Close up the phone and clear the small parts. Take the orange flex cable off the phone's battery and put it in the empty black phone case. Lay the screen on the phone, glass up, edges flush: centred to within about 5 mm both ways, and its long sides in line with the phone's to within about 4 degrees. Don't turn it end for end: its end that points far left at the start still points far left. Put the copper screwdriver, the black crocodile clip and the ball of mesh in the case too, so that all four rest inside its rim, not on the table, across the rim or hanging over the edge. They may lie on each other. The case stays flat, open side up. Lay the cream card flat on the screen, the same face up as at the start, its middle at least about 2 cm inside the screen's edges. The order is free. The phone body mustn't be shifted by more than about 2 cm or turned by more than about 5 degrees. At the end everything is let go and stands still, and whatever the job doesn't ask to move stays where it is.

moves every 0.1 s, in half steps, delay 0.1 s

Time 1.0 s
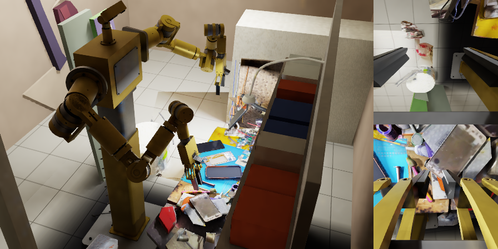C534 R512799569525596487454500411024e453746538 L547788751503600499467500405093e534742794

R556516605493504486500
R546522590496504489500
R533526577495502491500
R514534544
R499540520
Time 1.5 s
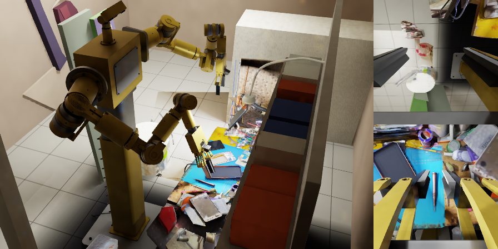C534 R526803591537591480451500413024e458745559 L547788751503600499467500405093e534742794

R496528500
R493512494
R494506496
R496506495
R496506495
R493506494
R497504497
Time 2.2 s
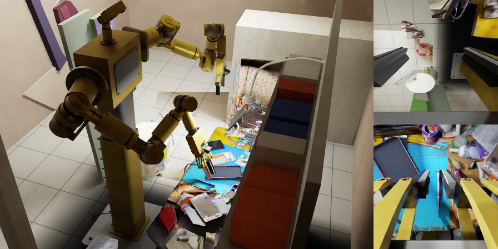C534 R526807593536591480451500413024e457747561 L547788751503600499467500405093e534742794

hold
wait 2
R494524496
R491546493
R489550493
R492544496
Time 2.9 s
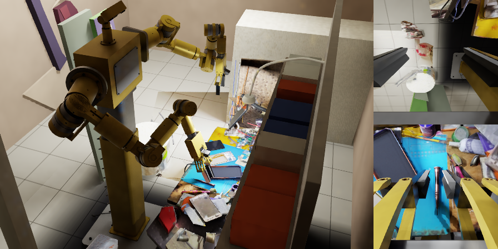C534 R525813592536591480451500413024e455750560 L547788751503600499467500405093e534742794

R497532499
R497522499
R497510499
hold
hold
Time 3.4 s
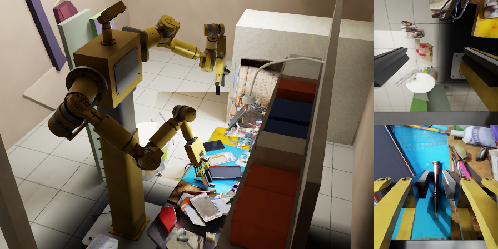C534 R524819592536591480451500413024e452753559 L547788751503600499467500405093e534742794

hold
R500500500500498500476
R500500500500498500476
R502498499500500500486
R500498500500500500486
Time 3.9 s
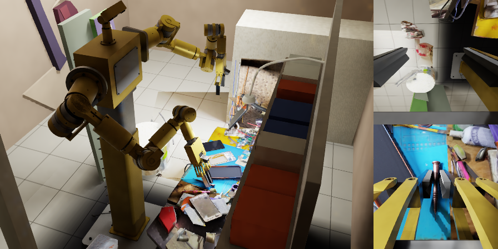C534 R524819591536591480450500413014e453752559 L547788751503600499467500405093e534742794

R501500502500500500486
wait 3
R503474501
R503450501
R538452522501480497490
R569460543501462497490
R584478548500458500490
R590492554500454500490
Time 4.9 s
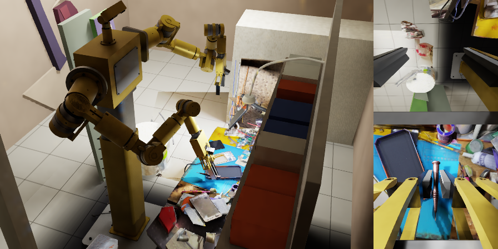C534 R533811598539591487469499405014e457746559 L547788751503600499467500405093e534742794

R579504547500458500490
R568510541500462500490
R541524525500480500490
R517536511
R503532507
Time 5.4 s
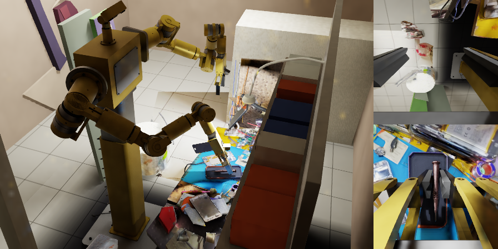C534 R551813608542591499500499400014e461740564 L547788751503600499467500405093e534742794

R497524503
R497512499
R499504498
hold
hold
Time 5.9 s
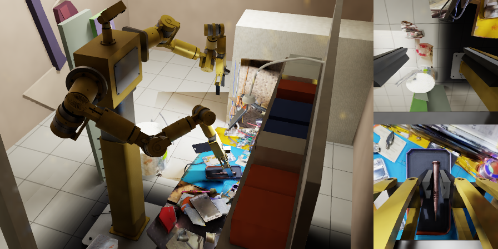C534 R551817609542591500500500400014e461740565 L547788751503600499467500405093e534742794

R500502500500500500515
R500502500500500500515
R496472508500500500512
R497442514
R487452562501482497500
R474474608501464497500
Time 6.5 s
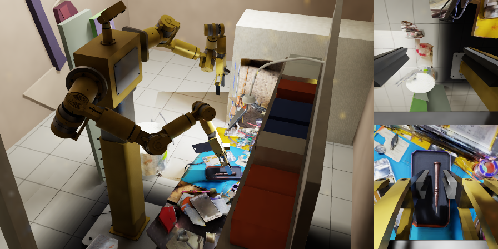C534 R549812611541591500502499400026e461739566 L547788751503600499467500405093e534742794

R466492621502460499500
R464500622502462499500
R468512604501470497500
R473522587501476497500
R483534547500486500500
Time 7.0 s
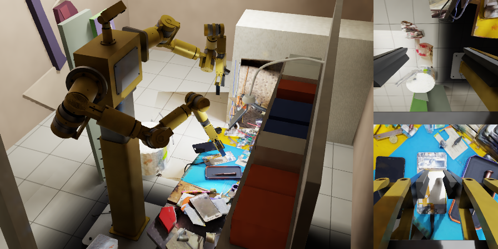C534 R542810641541590515535499406026e460739575 L547788751503600499467500405093e534742794

R493540515
R496526501
R496508501
hold
hold
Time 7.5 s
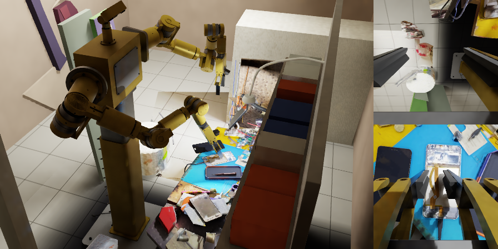C534 R540816644540590516538500408026e459741578 L547788751503600499467500405093e534742794

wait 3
R501502502
R501502502
R500502504
R500504504
R499504503
R501504502
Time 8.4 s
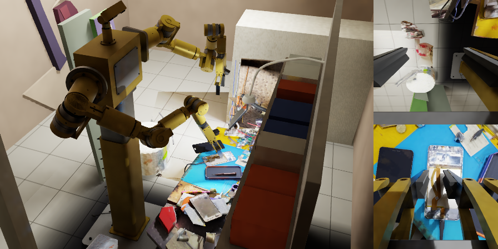C534 R540817645540590516538500408026e459741578 L547788751503600499467500405093e534742794

R501506502
hold
R500504500e505492496
R500504500e505492496
R503502497
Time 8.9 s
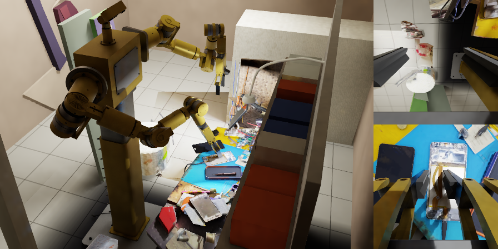C534 R539818646540590517539500408026e459740578 L547788751503600499467500405093e534742794

R502504499
R502506499
hold
R500504500
R500500500
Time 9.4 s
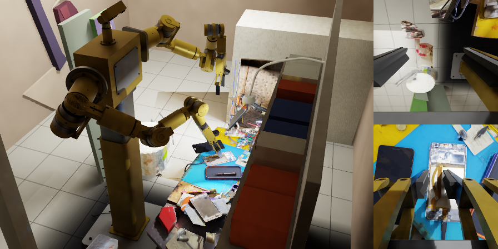C534 R540818646540590517539500408026e459740578 L547788751503600499467500405093e534742794

R500500500
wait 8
R500502500500500500487
R500502500500500500487
R500502500500500500491
hold
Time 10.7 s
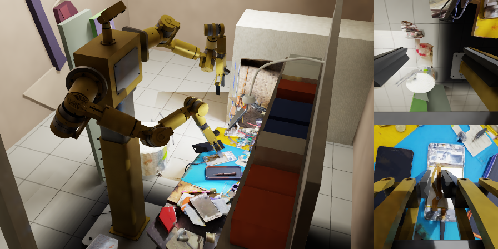C534 R541818646541590516539499408018e459740578 L547788751503600499467500405093e534742794

hold
hold
R499500498500500500506
hold
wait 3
R500472496
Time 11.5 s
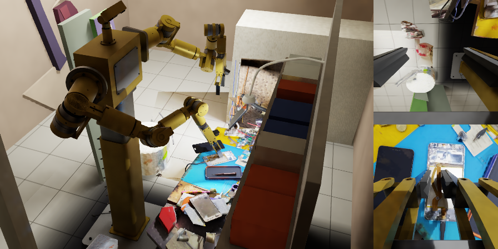C534 R540818646541590517539499408018e459740578 L547788751503600499467500405093e534742794

R500442489
R509452439500522500500
R516472394499542498500
R514490382499542498500
R513500386500540500500
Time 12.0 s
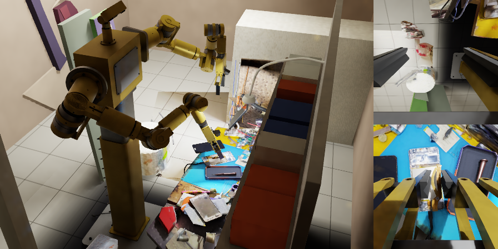C534 R541810631542590508519500402019e460739571 L547788751503600499467500405093e534742794

R509520416498528501500
R506534447499516498500
R501532474500508500500
R498528490
R499512503
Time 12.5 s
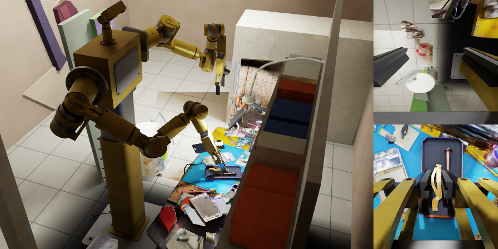C534 R543815615543590500500500400019e459743564 L547788751503600499467500405093e534742794

R498504501
hold
hold
R500474504500500500540
R497450510500500500540
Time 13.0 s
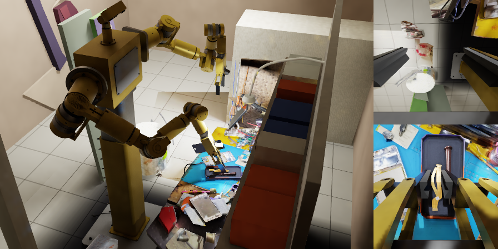C534 R542816615543591499499499400024e459743565 L547788751503600499467500405093e534742794

R492460552502492493540
R483478592502484489539
R473498610502482489526
R472506615502482489513
R469510616500482489500
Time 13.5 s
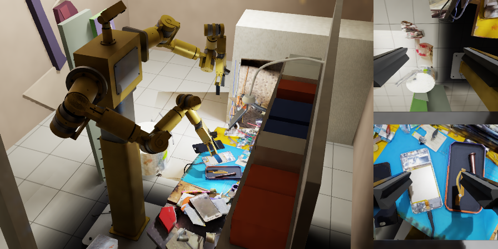C534 R539810633549587505509500400086e458743572 L547788751503600499467500405093e534742794

R467508619502482489500
R468510614503482490500
R469510606501484491500
R476522584502488493500
R479536565502490495500
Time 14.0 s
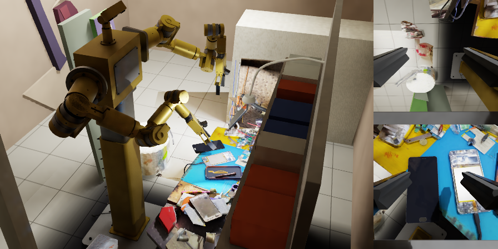C534 R532812662557581514525500403087e453746586 L547788751503600499467500405093e534742794

R488540530
R493536509
R498520501
R497506499
hold
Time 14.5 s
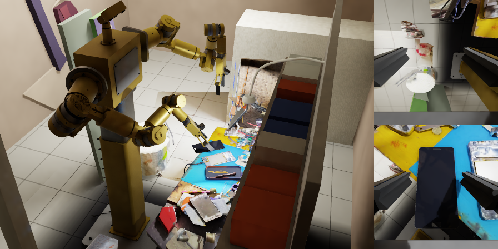C534 R530820667558580516527500404087e449749589 L547788751503600499467500405093e534742794

hold
R502506499
R503512497
R501512497
R500508500
R500504500
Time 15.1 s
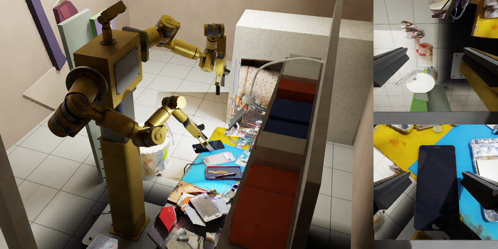C534 R530822668558580517528500404087e449749589 L547788751503600499467500405093e534742794

hold
hold
hold
R500500500500500500483
R500500500500500500483
R500500500500500500488
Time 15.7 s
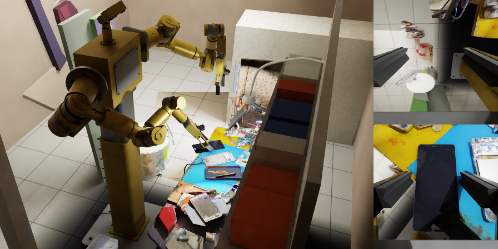C534 R531822668558580516528500404079e449749589 L547788751503600499467500405093e534742794

R500500500500500500494
R500500500500500500494
R500502500500500500494
R500500500500500500504
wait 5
R506480487
R512458474500498500500
R531464441500494496500
R547476414502492493500
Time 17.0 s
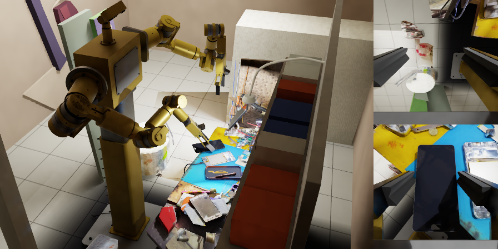C534 R531818664557580518530500404076e451749585 L547788751503600499467500405093e534742794

R542498412500496496500
R534508425501498497500
R519512453
R511516466
R504508488
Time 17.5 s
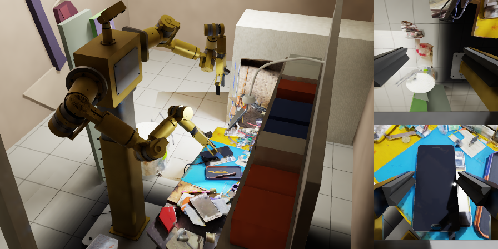C534 R540817647559578521533500406076e453751567 L547788751503600499467500405093e534742794

R502502495
hold
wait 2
R504504488
R508508476
R508512471498500501500
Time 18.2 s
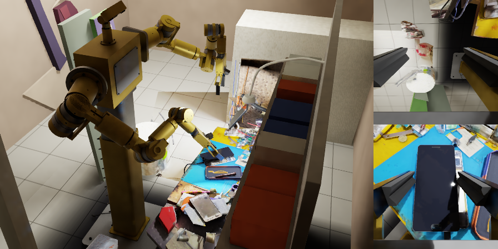C534 R541818645559578521533500406076e453752565 L547788751503600499467500405093e534742794

R509512473
R506510483
R501510491
R499508496
hold
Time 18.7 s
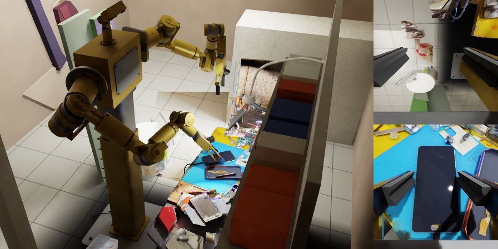C534 R542820641559578521534500406076e453752562 L547788751503600499467500405093e534743794

hold
hold
R500500500501500502514 L491504471499504498460
R500500500501500502512 L481508443498506494460
R501472497500500500509 L471510411495510493460e514490458
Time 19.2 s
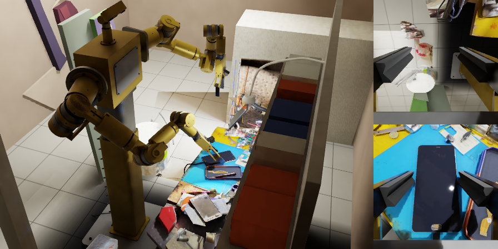C534 R542820641558578521534501406082e453752561 L546789748504600499466500406072e534743791

R499444498 L465512389495514491464e520484446
R484432468499508503500 L465512389498514488481
R464432437498518507500 L462514382496516489494
R451446420498520507500 L459516379495516491500e506498406
R447460409500522506500 L459514379497516491500e501492406
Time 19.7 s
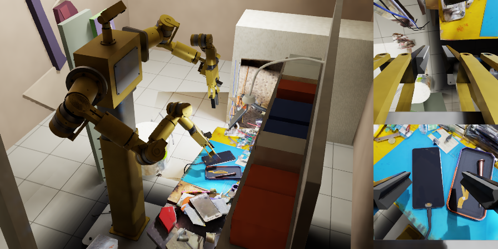C534 R535808631556581515525500403087e455748557 L537793719512599493456499410025e537743773

R443470404499524509500 L477514381498516488500
R443470404498522511500 L486518375496516489500
R444468406499522509500 L504520379494508489500
R445468403499524509500 L520522382494500489500
R444470408499522509500 L542524390497496491500
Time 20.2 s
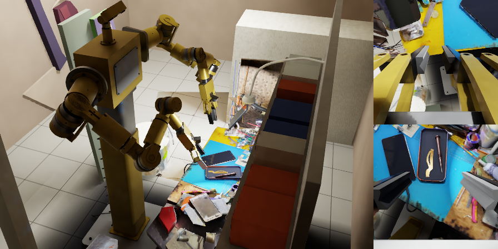C534 R518800606550587502502501400087e455746545 L535797686522597487448500414025e535741751

R448470413499520509500 L556524398497494491500
R457476424498518507500 L566522403496492489500e482492447
R465478436500516504500 L569524404496494489500e480490446
R473484457500510504500 L566524403495494491500
R484488468499508503500e503474473 L569524404495492491500
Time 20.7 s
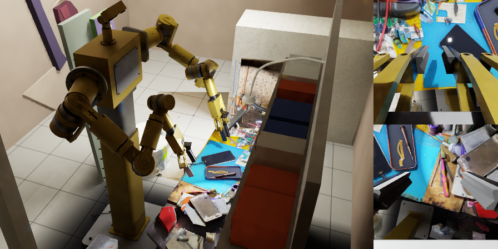C534 R506794586543590493484500401087e454743536 L552804658531594484453500412025e530738736

R493494486e504474477 L568524407496492489500
R502496493 L565526410496492489500
L552530423497496491500
L540534440498498494500
Re504482488 L520538467
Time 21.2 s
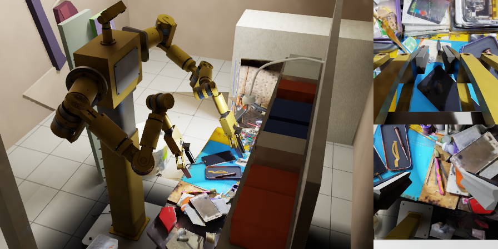C534 R504793583543590492481500402087e455739533 L569812635540590482459500409025e522733720

Re505478485 L504536488
R502496495 L499522496
L498506501
hold
hold
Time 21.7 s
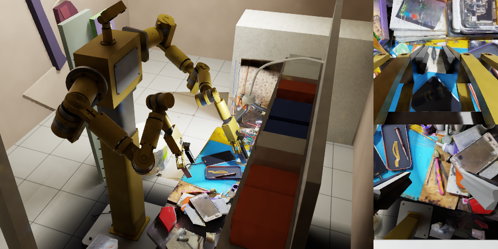C534 R504792583543590492482500402087e456737531 L572816632542589481459500409025e518733716

hold
hold
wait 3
L501502502
L503504501
hold
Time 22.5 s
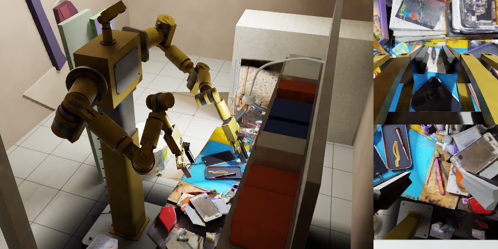C534 R504792583543590492482500402087e456736531 L572817632542589481459500409025e518733716

L503502501
L503502503
L503502501
L503504501
L503504501e507490502
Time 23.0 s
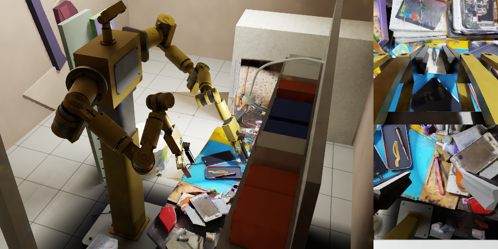C534 R504792583543590492482500402087e456736531 L572817632542589481459500409025e518733716

L503504501e510490503
L508500504
L503504503
hold
L501504502
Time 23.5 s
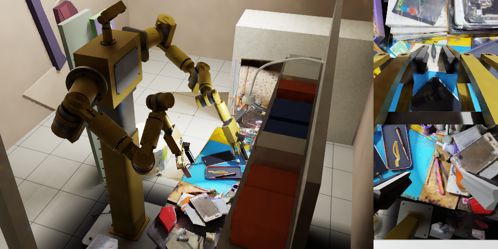C534 R504792583543590492482500402087e456736531 L572819632541589481458500409025e518733716

L500504500
hold
L500504500
L500504500
L500500500
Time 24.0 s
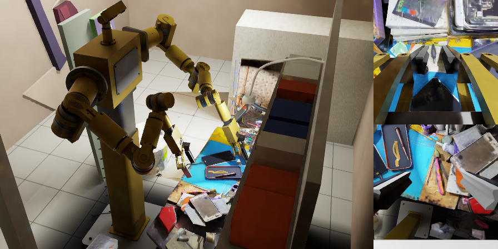C534 R504792583543590492482500402087e456736531 L572819632541589481459500409025e518733716

L500500500
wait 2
L500500500500500500482
L500498500500500500482
L500498500500500500491
hold
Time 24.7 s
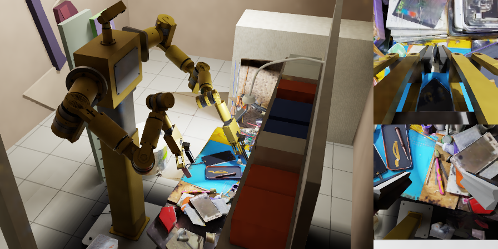C534 R504792583543590492482500402087e456736531 L573819632542589481459500409010e518732716

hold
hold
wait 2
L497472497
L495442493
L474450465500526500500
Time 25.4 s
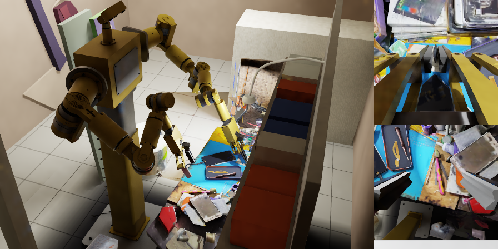C534 R504792583543590492482500402087e456736531 L571817632541589482459501409009e519732716

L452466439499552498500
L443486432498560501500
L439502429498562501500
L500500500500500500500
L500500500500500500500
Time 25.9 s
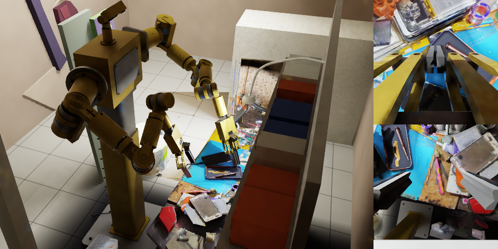C534 R504792583543590492482500402087e456736531 L560810618530589466426500433004e521729717

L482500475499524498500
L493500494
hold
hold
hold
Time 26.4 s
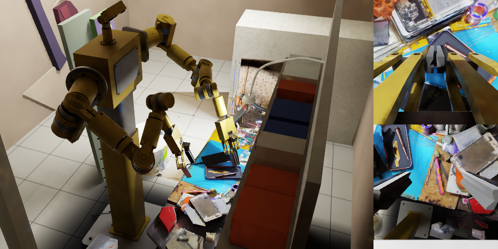C534 R504792583543590492482500402087e456736531 L558810617529589464422500437004e521729717

L520500518498474494521
L538498539495448491521
L536500546494444489514
L538502545493440488500
L530512536494450489500
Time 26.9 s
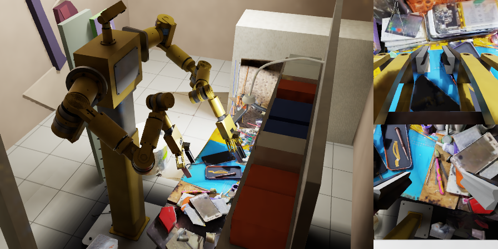C534 R504792583543590492482500402087e456736531 L568809625547585475453500412025e519731716

L522522530497460493500
L511534517499480496500
L499538503
L497524503e499500498
L499506503e504492499
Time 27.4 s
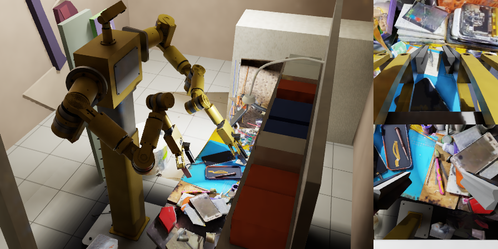C534 R504792583543590492482500402087e456736531 L571816631555582486475500403025e512735712

L505498502
hold
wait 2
L506502504
L510506509
L507508508
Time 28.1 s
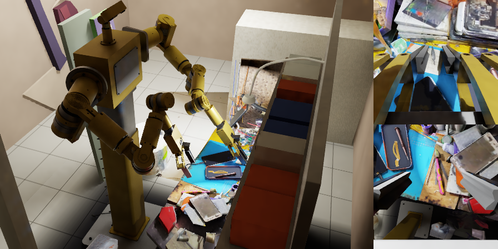C534 R504792583543590492482500402087e456736531 L572817632555582486475500403025e513735712

L501510504
L501506502
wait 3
L500502500
L500504500
L498504501
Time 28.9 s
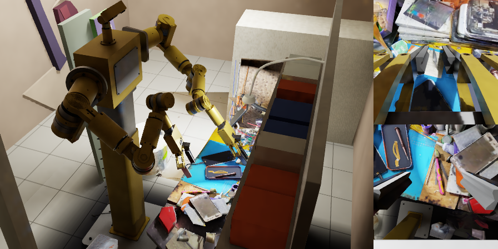C534 R504792583543590492482500402087e456736531 L573818632555582485475500403025e513735713

L498504501
L500504500
L500504500
L500504500e502490495
L500504500e502488495
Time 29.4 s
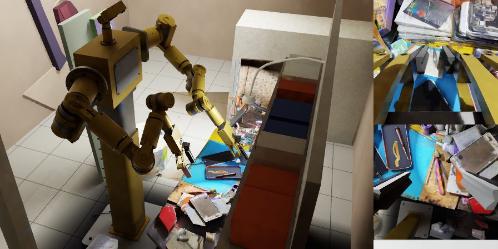C534 R504792583543590492482500402087e456736531 L573819632556582486475500403025e513735713

L500500500
L500500500
hold
hold
L500500500500500500482
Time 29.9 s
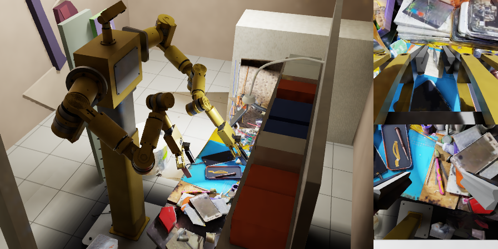C534 R504792583543590492482500402087e456736531 L573819632556582485475500403025e514734713

L500498500500500500482
L497498499500500500490
hold
hold
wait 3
L499474498
